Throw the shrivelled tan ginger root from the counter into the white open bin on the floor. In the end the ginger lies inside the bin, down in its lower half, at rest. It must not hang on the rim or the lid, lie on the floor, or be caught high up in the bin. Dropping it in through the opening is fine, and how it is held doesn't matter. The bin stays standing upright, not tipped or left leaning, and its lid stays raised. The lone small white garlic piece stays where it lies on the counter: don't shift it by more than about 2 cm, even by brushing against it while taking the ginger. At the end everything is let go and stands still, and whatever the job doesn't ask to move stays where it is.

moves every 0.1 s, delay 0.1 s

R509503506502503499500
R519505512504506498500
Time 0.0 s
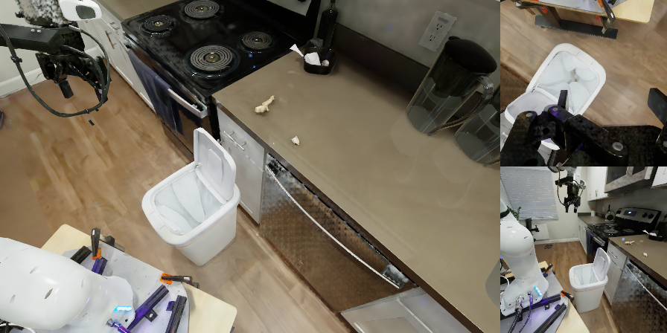C557 R401608366496597476402502522088e393538264

R536510522506509497500
R550514529507511497500
R562518536507512496500
R569521541507513496500
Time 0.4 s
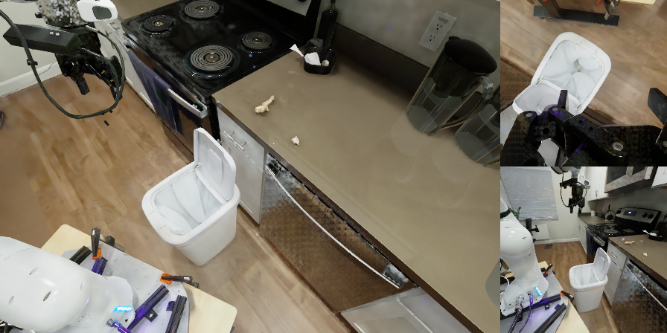C557 R413611373496598483405502531088e394538267

R572521545507512496500
R573520548506512496500
R574518550506511496500
R574517551506511496500
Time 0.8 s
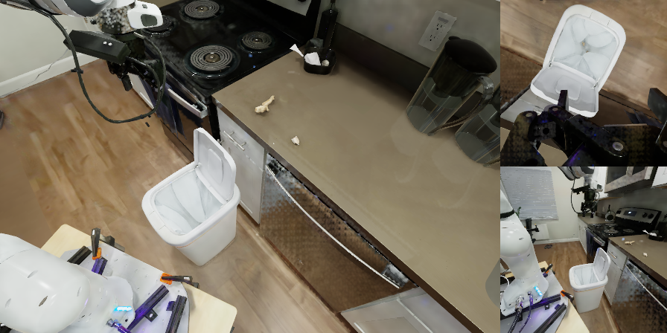C557 R437619386498600492410502543088e400539278

R575517551506511496500
R575517551506511496500
R575517552506511496500
R575517552507512496500
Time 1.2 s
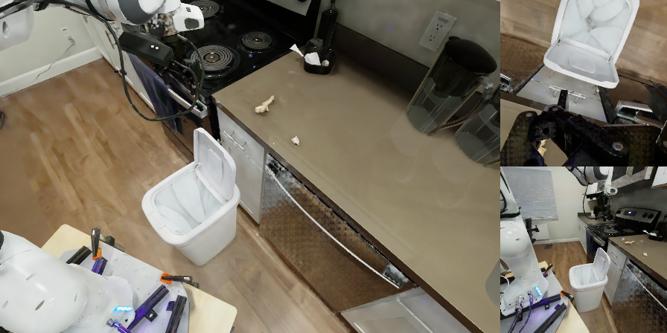C557 R456624397500600498414501551088e407541289

R576518552507512496500
R576519552506512496500
R575522552506512496500
R574525553507512497500
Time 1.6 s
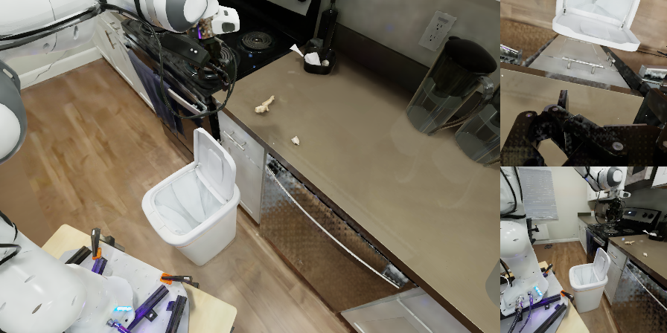C557 R477630410504600505420500560088e416547302

R573530553507512497500
R572533553508512497500
R566535550508512498500
R560536547508512498500
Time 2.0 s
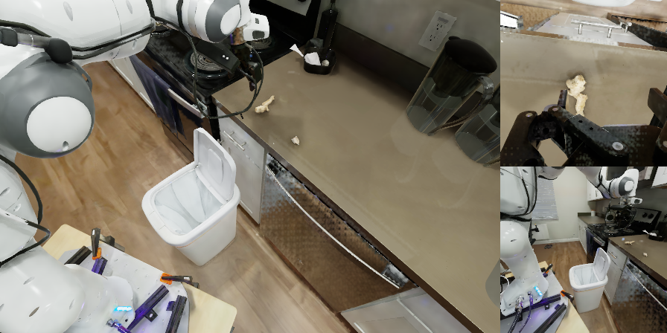C557 R498640422508599511427498569088e426558314

R548531539508512498500
R538525533508512497500
R523514523507509498500
R513504516505506499500
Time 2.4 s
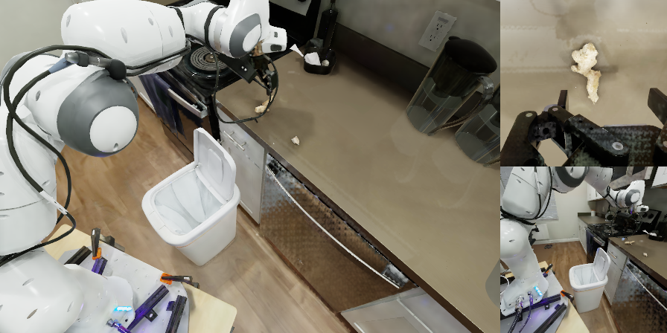C557 R510650430512598516435496575088e433567322

R506497510503504500500
R504494507502503500500
R503495505
R502497504
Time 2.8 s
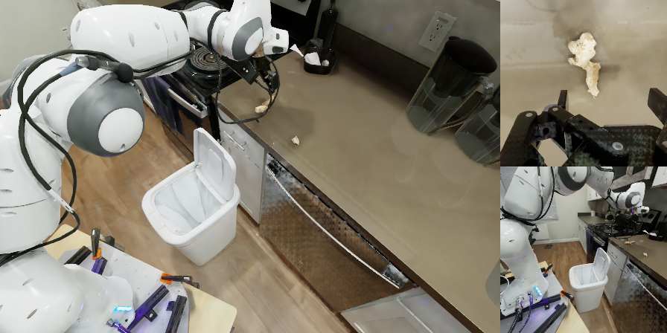C557 R511650432513598518436494577088e433569323

R502499503
R501500502
hold
hold
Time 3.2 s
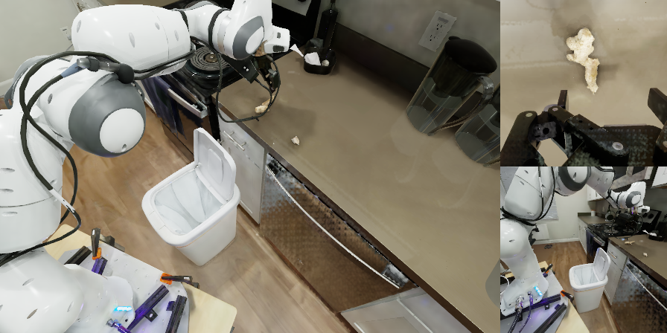C557 R512649433513597519437493578088e434569323

hold
hold
hold
R499500498
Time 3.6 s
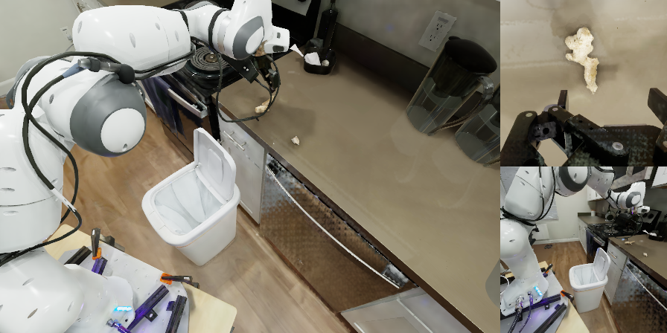C557 R511649433513597519437494578088e434570323

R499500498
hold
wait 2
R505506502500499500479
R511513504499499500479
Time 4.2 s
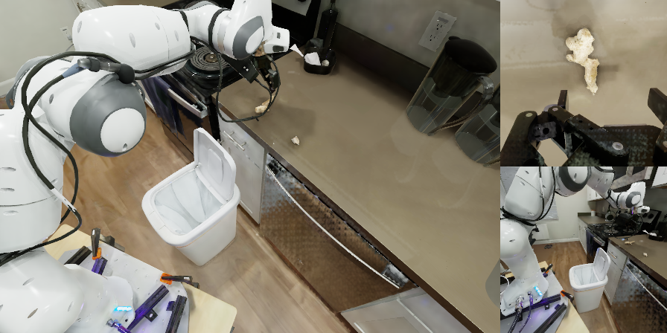C557 R511650433513597518437494578085e434571324

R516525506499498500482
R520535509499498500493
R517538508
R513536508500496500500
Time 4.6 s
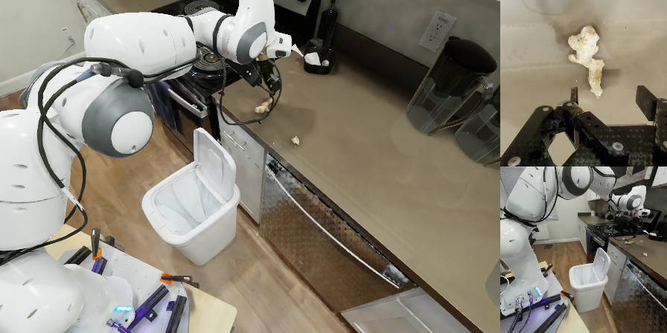C557 R514657433512598516438495578067e436575326

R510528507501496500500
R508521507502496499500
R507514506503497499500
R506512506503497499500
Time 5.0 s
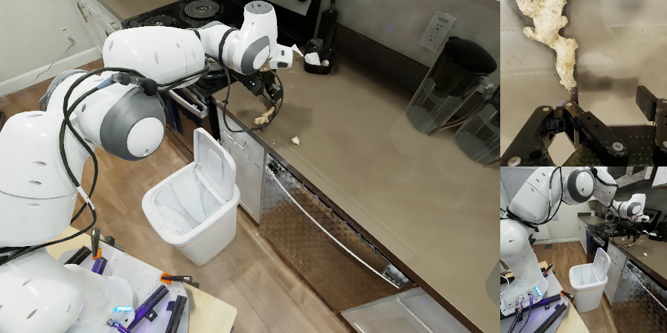C557 R515666434512598515437496578067e438579328

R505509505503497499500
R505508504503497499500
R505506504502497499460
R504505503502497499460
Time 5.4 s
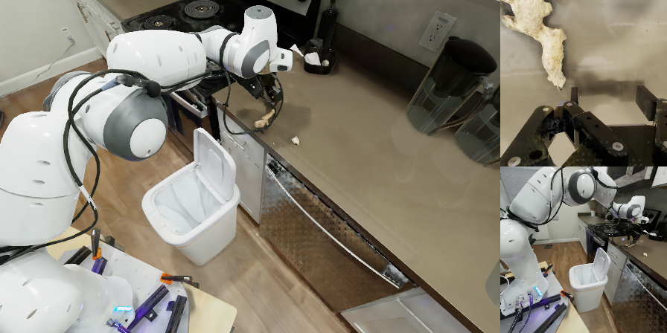C557 R516668434512598515437496578063e438580329

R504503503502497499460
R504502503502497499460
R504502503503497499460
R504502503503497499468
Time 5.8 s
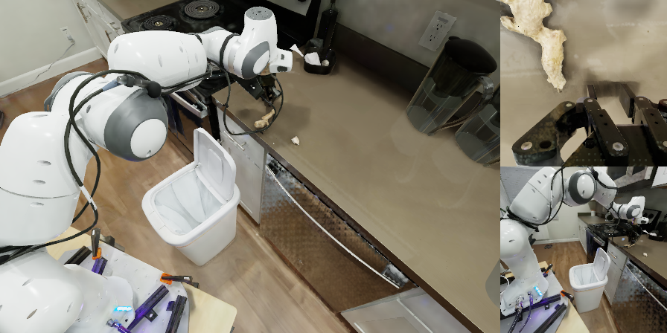C557 R516668434512598515437496578022e438581329

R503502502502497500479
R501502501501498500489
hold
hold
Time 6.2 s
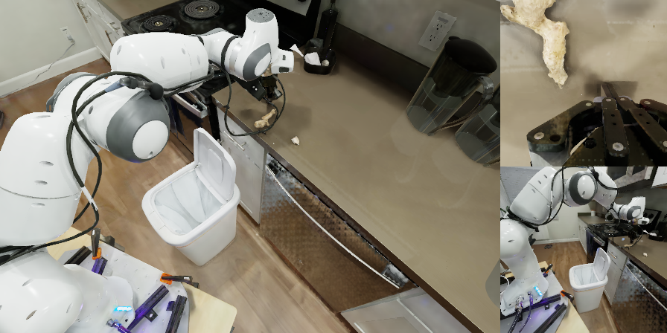C557 R517669435512598517435495576000e439581329

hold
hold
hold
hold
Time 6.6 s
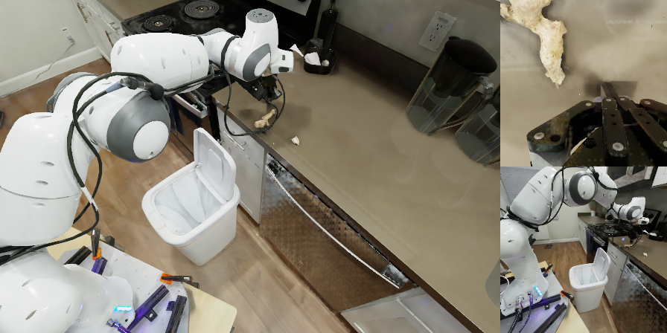C557 R517669435512598517435495576001e439581329

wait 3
R500489499499500501514
R500478499499501501505
R499464493495501504525
R498453487491501507517
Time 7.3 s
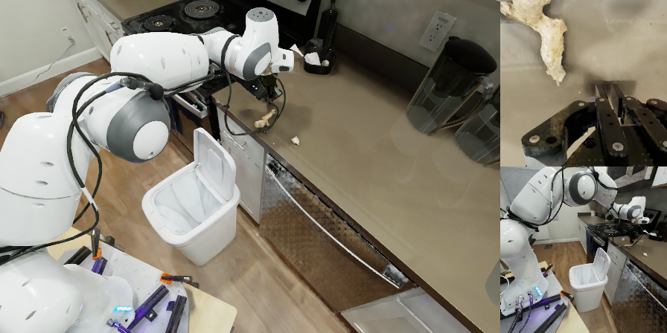C557 R517666435512598517435495576009e439581328

R498459472488502508540
R499469462488502508534
R500491455489502507539
R500507451490501507529
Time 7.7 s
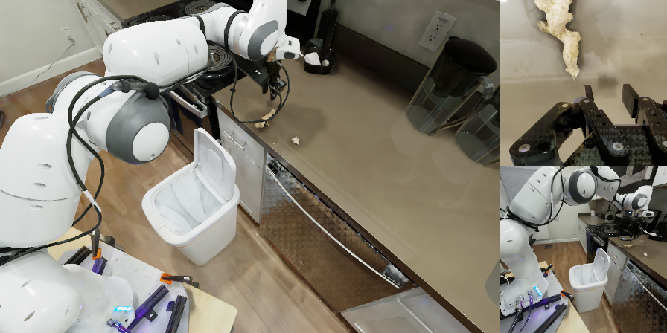C557 R517656425503600506437497577053e440579326

R498519462492501505519
R496526472494500503510
R494524483496500502500
R494521491
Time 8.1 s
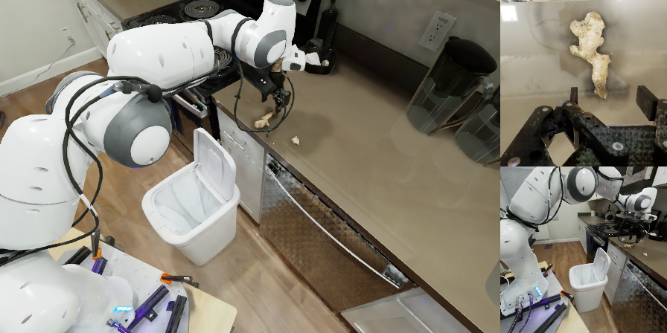C557 R517663418499600501437499578068e441578325

R496516495
R498513497
R498509498
R499507499
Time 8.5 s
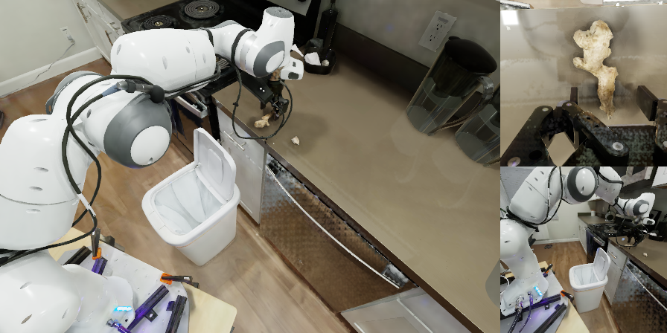C557 R516668416499600500437499578068e441578325

R499505500500500499460
R499503501500500499460
R499501501500500499460
R499500501499500499460
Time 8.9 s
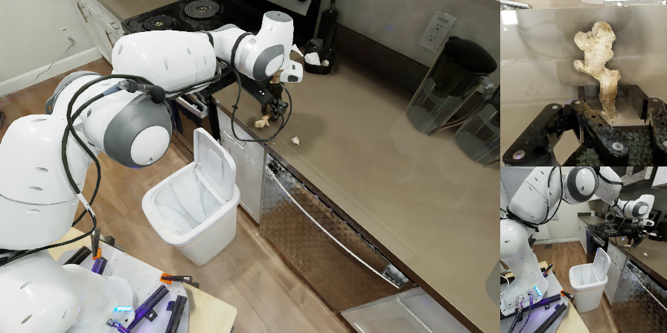C557 R516670416499600500437499578043e441578325

R499499500499500499460
R499499500499500499468
R500499500499500499478
R501499499499500499480
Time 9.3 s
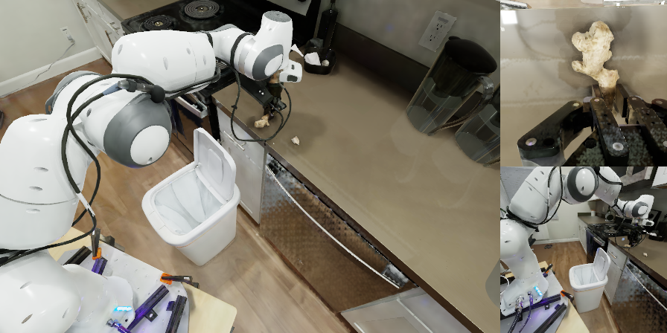C557 R516670417499600500437499578021e441578325

R501499498499501499480
R501499498500501500480
hold
hold
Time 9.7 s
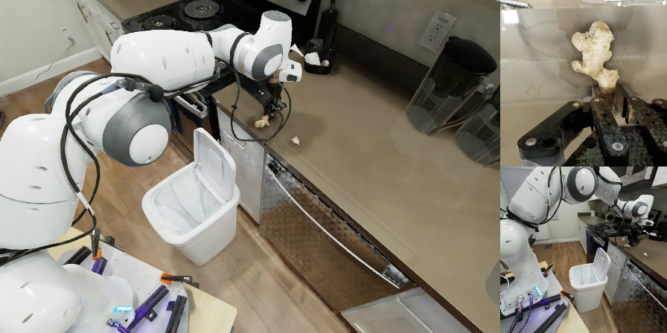C557 R516669416500600500437500578021e441578325

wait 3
R498490500
R497480499
R490462496
R482449493
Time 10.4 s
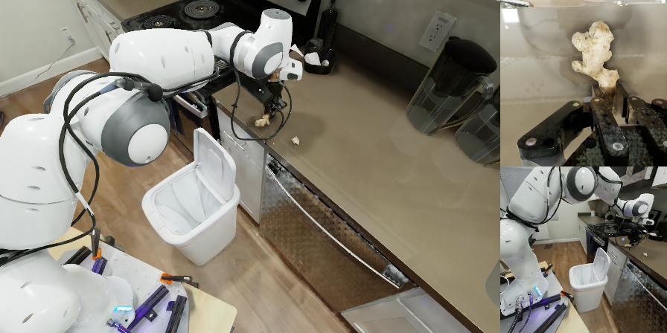C557 R517666417500600501437500578021e440576324

R459450484
R437456475
R419477466
R409494460
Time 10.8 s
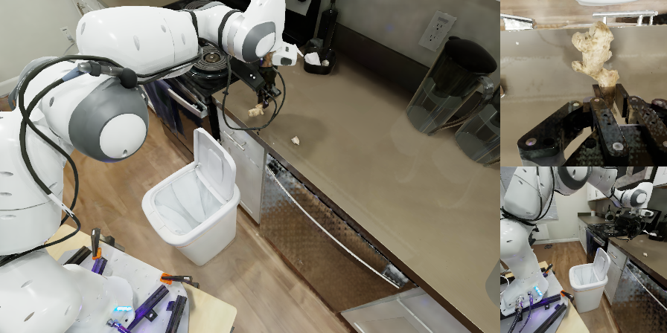C557 R504652414499600501437499578021e433565318

R406507457
R407513454
R409515454
R411515455
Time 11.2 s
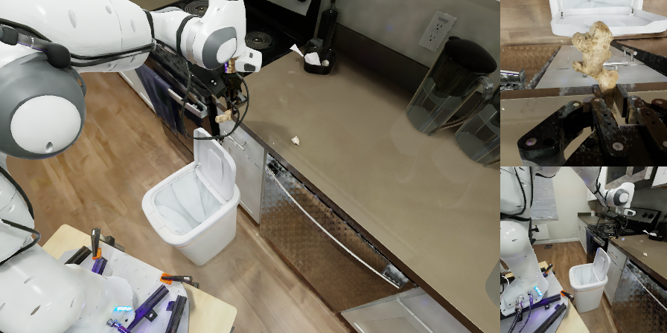C557 R477655404497600500438498578021e420551307

R415520457500500497490
R419525460500500497490
R426536464500500497490
R433545468501500497490
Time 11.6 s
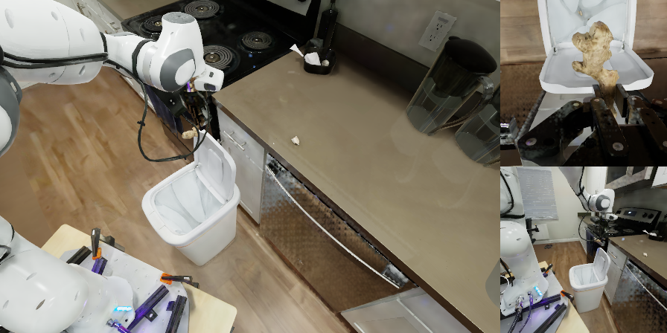C557 R451664393497600499438499578021e411544297

R444558473501500497490
R453566478501499497490
R465574485501499497490
R474581493
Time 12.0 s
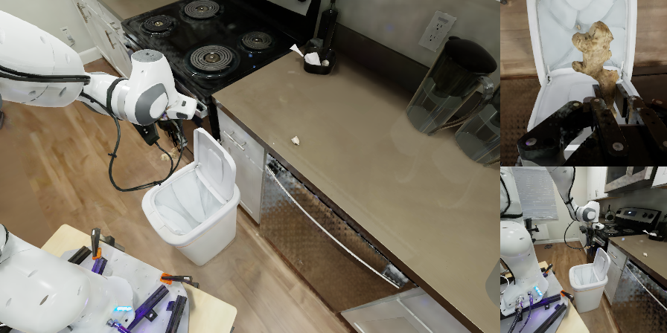C557 R434682384498600499437499578021e408544298

R484582501
R490581506
R496568511
R500556513
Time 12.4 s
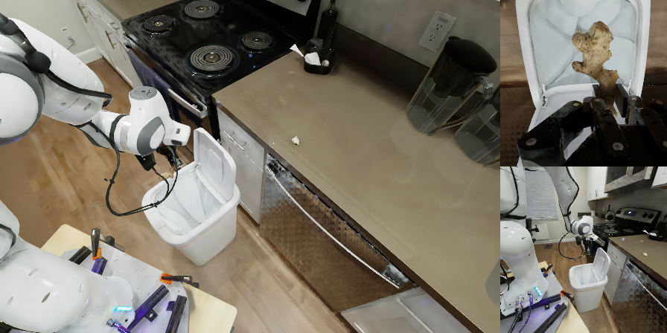C557 R429705380499600500437500578021e411549309

R503535516
R504519518
R504508518
R503503517
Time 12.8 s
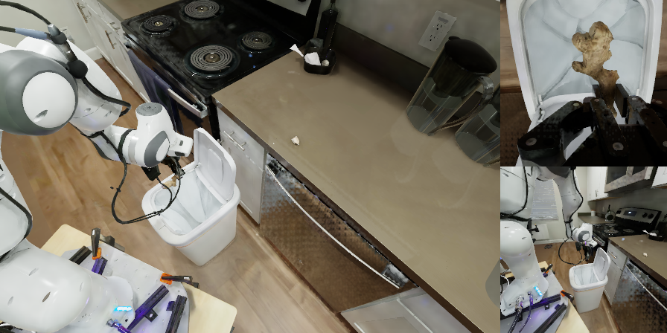C557 R429713380499600499438500578021e413555317

R502501515
R501503512
R501504507
R501504502
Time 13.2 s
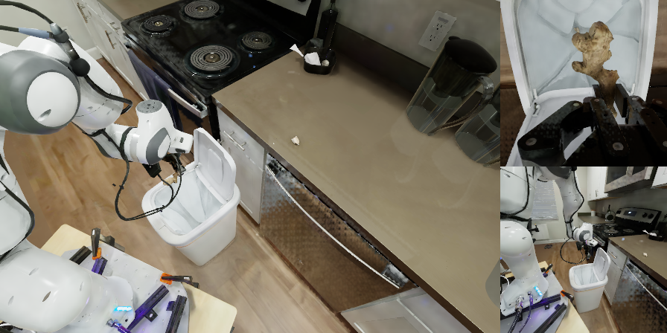C557 R430713384500600501437499578021e413556318

R501502500
hold
R500499499
R499498498
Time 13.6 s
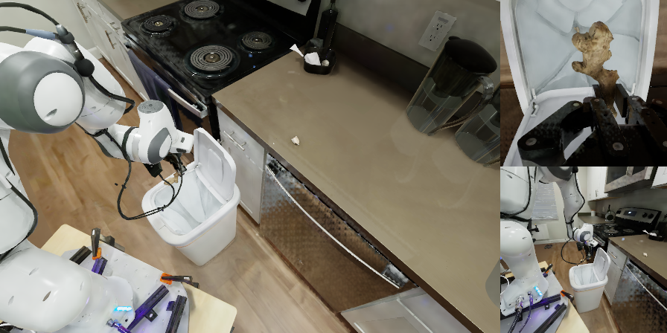C557 R430714384500600500437500578021e414557319

R499498498
R499498498
R499498498
R499498498
R499498499
R499498499
R499498499
R500497499500500500540
R500497499500500500540
R500497499500500500540
R499497499500500500540
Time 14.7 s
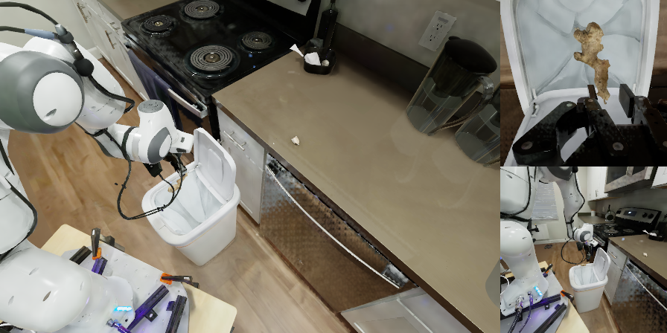C557 R430714384500600500437500578041e413556319

R499490499500500500540
R499483499500500500537
R499466498500500500528
R499451498500500500518
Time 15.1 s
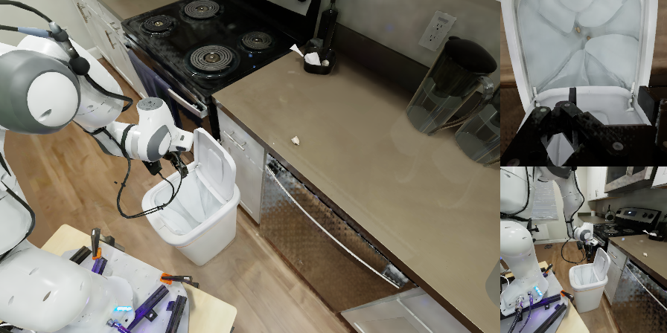C557 R430710384500600499437501578080e412554315

R498437497500500500508
R497429497
R497436496
R496446495
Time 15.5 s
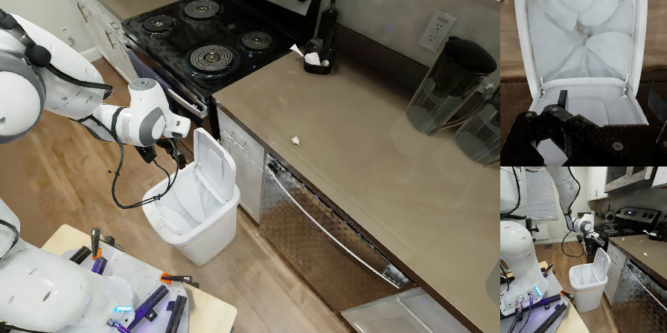C557 R431692385502600499437502577088e409547305

R496468494
R496486495
R496499497
R497504499
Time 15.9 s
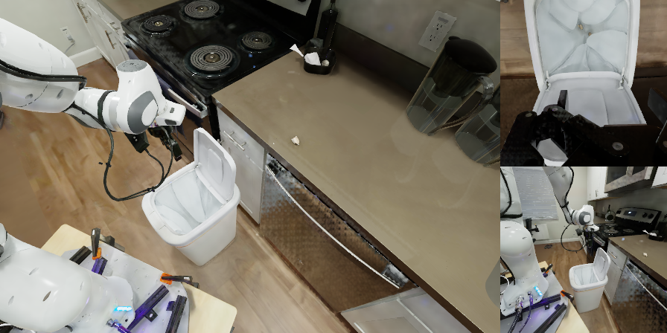C557 R430682384502600499437502578088e406543296

R497505500
R499504502
R500503503
R501502503
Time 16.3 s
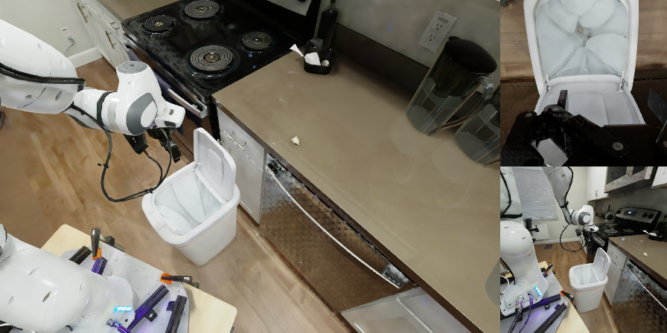C557 R429683383500600499438501578088e406543296

R501502503
R501502504
R501502504
R501501503
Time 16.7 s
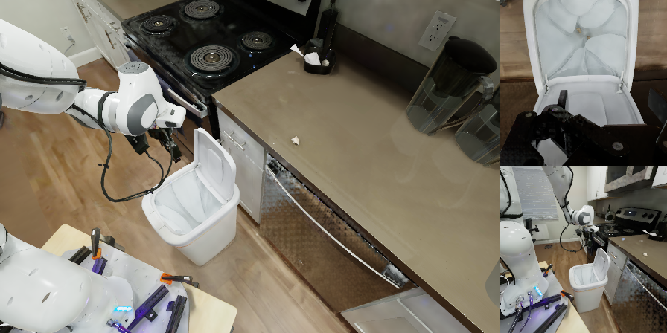C557 R430684383500600499437501578088e406543296

R501500502
R501500502
R501499502
hold
hold
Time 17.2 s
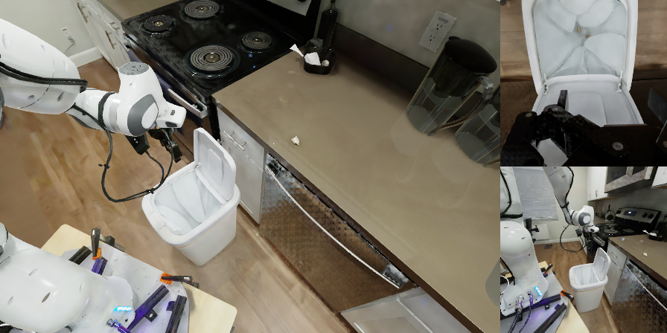C557 R430684384500600500437500578088e406543296

hold
hold
hold
hold
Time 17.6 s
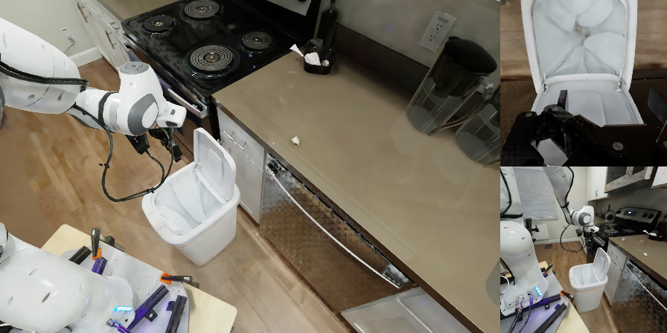C557 R430684384500600500437500578088e406543297

hold
hold
hold
hold
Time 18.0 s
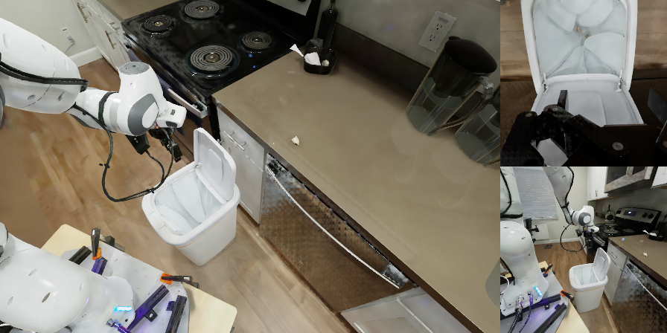C557 R430684384500600500437500578088e406543297

hold
hold
hold
hold
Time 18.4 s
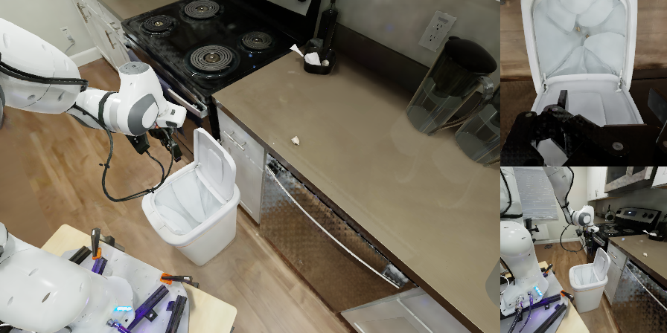C557 R430684384500600500437500578088e406543297

hold
hold
hold
hold
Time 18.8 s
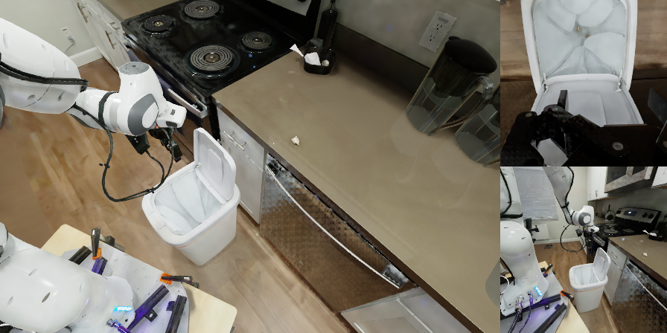C557 R430684384500600500437500578088e406543297

done
